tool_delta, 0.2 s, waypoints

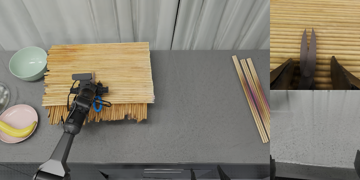R 254 955 171, -11 27 96, 99 1 11, 100. L -202 849 508, -1 64 77, 100 1 0, 51. Camera 1011, -2 87 49, 100 3 0

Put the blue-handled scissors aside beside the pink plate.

L488498509501497498459
